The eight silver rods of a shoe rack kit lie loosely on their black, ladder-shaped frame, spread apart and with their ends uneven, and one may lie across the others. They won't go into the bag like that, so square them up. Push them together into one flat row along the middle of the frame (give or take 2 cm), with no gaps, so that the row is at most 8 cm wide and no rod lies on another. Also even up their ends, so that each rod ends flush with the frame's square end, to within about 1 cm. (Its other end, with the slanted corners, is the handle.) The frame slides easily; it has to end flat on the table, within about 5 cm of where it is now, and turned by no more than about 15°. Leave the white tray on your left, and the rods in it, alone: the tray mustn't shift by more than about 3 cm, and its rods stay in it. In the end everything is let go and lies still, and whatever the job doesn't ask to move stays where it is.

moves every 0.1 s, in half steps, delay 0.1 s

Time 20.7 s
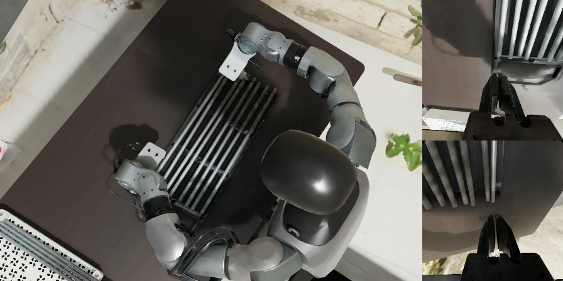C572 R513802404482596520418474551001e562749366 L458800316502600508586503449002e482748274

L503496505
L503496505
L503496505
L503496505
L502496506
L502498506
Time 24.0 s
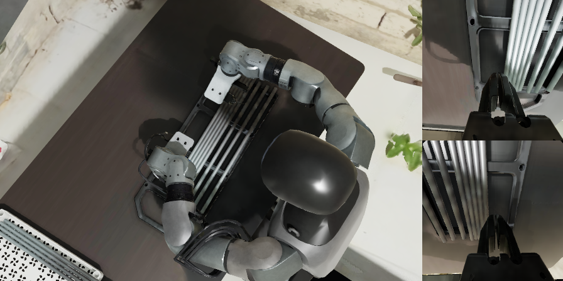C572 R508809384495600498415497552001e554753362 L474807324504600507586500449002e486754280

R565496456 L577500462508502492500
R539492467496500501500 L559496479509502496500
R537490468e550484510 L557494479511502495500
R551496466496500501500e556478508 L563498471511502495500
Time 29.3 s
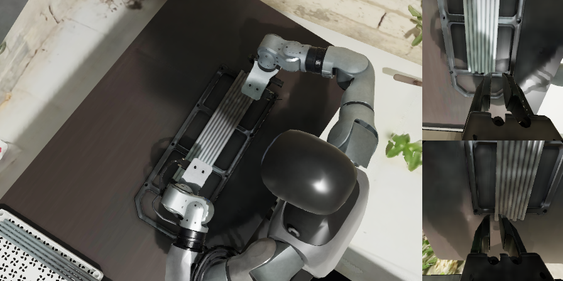C572 R530805384498600493415502552013e575745367 L486797307513597520586499449026e486759259

R503500526e485490504 L476474479503504497519
R506504517 L475478484502500499508
R509506520 L485488489
R503504520 L492496494e494480491
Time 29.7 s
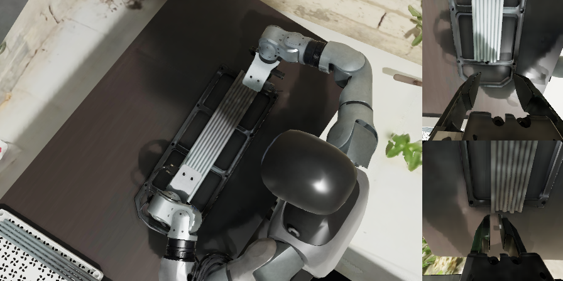C572 R531805389498600493415502552013e573744368 L481792304514597521585500447055e484753253

R501502520 L495498495e494480493
R505502519 L497500495
R505502517 L501504498
R505502517 L497500497
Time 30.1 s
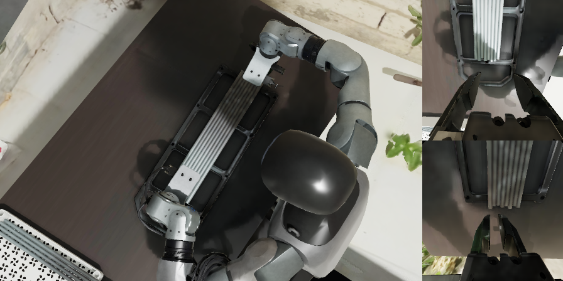C572 R531805392497600492415501552013e571744368 L481792303514597521585499448055e484750253

R505504517 L495500497
R505504511 L495500497
R503504505 L495498497
L495498497e497488497
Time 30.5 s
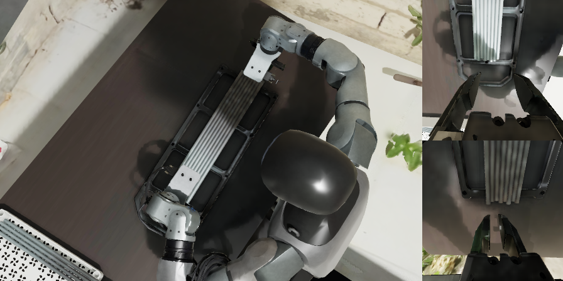C572 R532805395497600492415501552013e569744368 L481792303514597521585499448055e484750253

L495500497
L497502497
L499502496
L495500497
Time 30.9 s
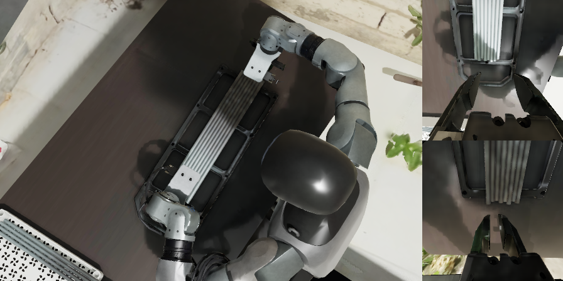C572 R532805395497600492415502552013e569744368 L481792303514597521585499448055e484749253

L495500497
L495500497
L495500497
L495500497
L495500497
L495500497
L497500497
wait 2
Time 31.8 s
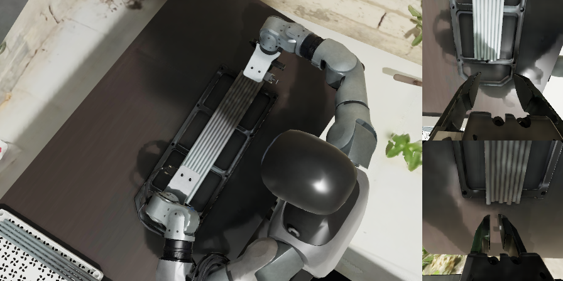C572 R532805395497600492415502552013e568745368 L481792303514597521585499448055e484749252

hold
R504520507
R506538515
R507546513
R508542506
R502526493
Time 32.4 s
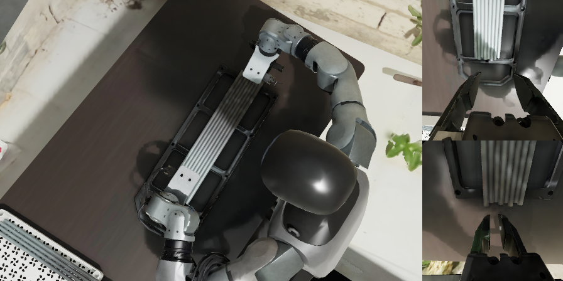C572 R532811396497600492415502552013e565747367 L481792303514597521586499448055e484749252

R494512483
R485502473
R479500466
R483498475
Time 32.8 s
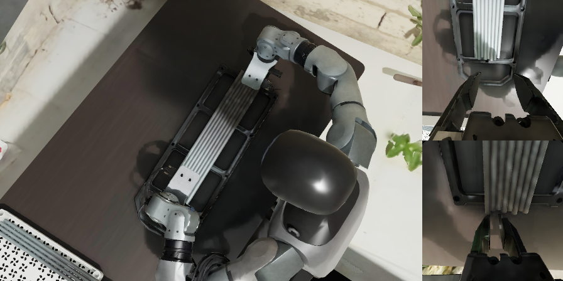C572 R531814393499600492414503551013e565749366 L481792303514597521586499448055e484749252

R491496490
R510496524
R525494549
R510496553509502504500
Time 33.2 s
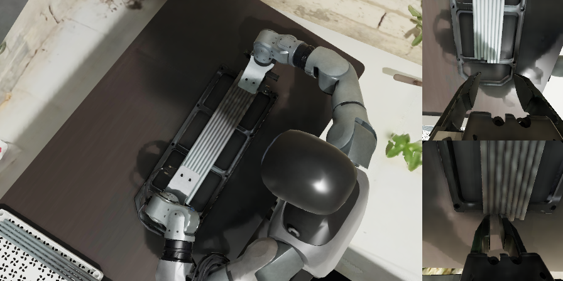C572 R529813393497600492414502551013e565749366 L481792303514597521586499448055e484749252

R491500537518500506500
R474504527522500507500
R464502528525502508500
R477502523518504506500
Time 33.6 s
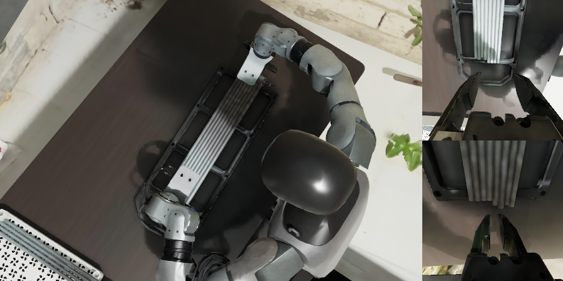C572 R526813399493600501415493552013e562748366 L481792303514597521586499448055e484749252

R482502511509502504500
R486502493500500500500
R485502483495498497500
R485502473491500496500
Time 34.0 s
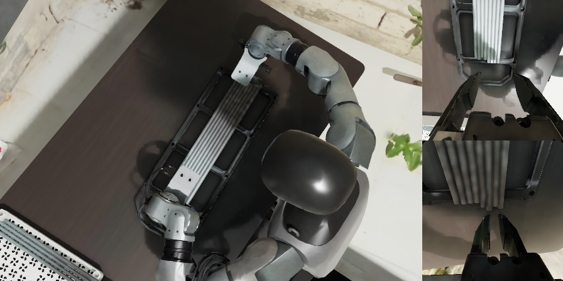C572 R523813400491599506415489552013e560749366 L481792303514597521586499448055e484749252

R478500464488498495500
R483500475491500498500
R489498488
R507462511505500503500
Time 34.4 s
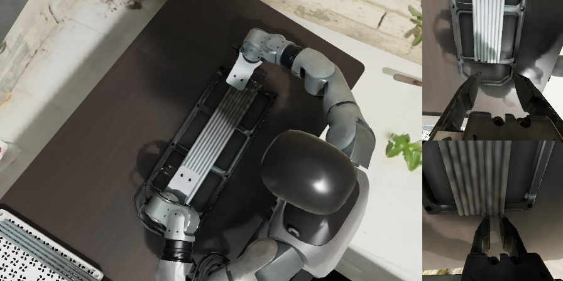C572 R521814396494600501415494552013e559749366 L481792303514597521586499448055e484749252

R516424529509500504500
R516390529509502504540
R506382515501500504540
R499418504499500504528
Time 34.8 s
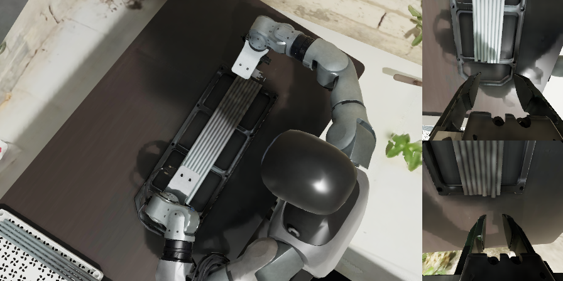C572 R524801401494600506415492552036e564744368 L481792303514597521586499448055e484749252

R496462499499500504509
R497492497
R501496502
R501496502
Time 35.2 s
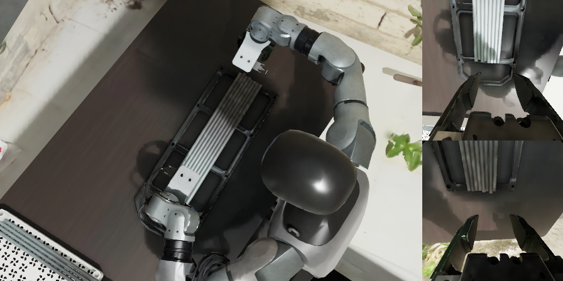C572 R523794401492600506415491551054e566740369 L481792303514597521586499448055e484749252

R501496502
R501496502
R501496502
hold
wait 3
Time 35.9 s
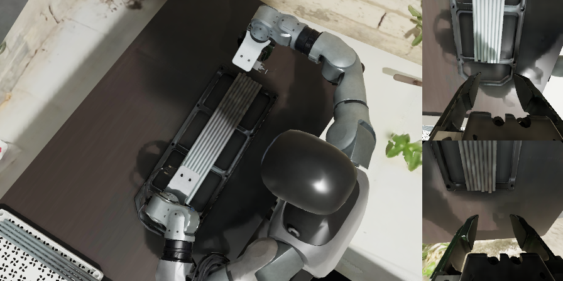C572 R523793401492600506415490552054e566740369 L481792303514597521586499448055e484749252

hold
hold
hold
hold
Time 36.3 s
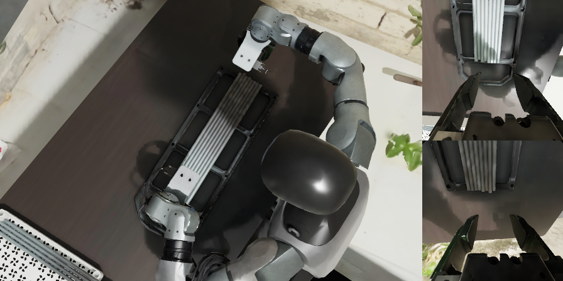C572 R523793401492599506415490552054e566740369 L481792303514597521586499448055e484749252

hold
hold
hold
hold
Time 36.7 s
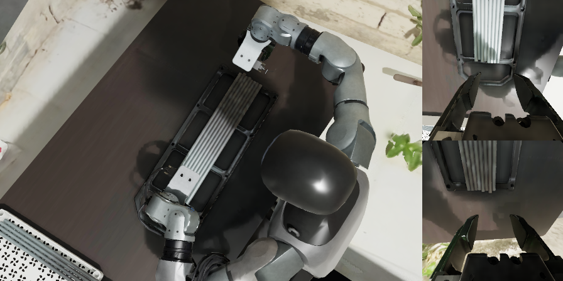C572 R523793401492599506415490552054e566740369 L481792303514597521586499448055e484749252

hold
hold
hold
hold
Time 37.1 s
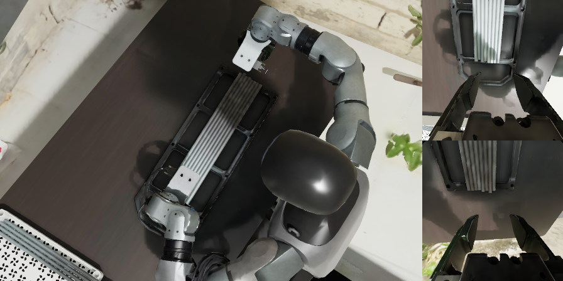C572 R523793401492599506415490552054e566740369 L481792303514597521586499448055e484749252

done
